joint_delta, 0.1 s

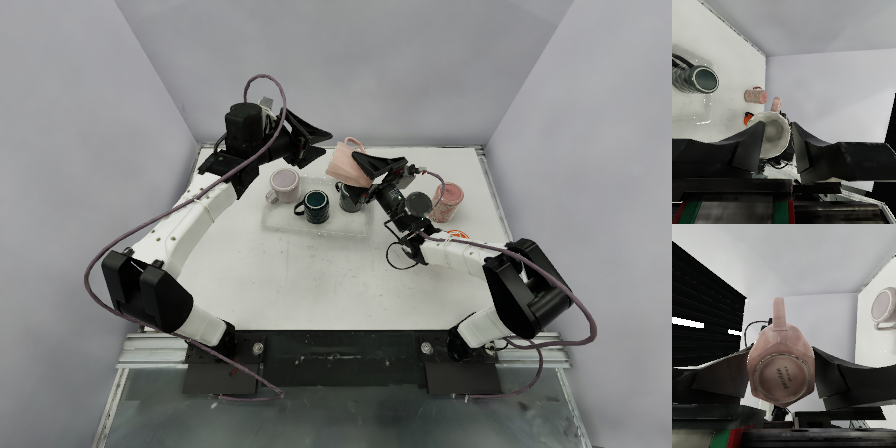R joints 31 89 41 62 -2 100, 367 -27 322, 80 55 25, 12 27 -96, 81. L joints -21 90 86 -13 24 -72, 405 45 368, 67 -69 -27, 5 -32 94, 43. Camera -112 12 858, 51 0 -86, 0 -100 0

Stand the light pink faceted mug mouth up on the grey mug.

R500498499493500499483 L463521523518459488499
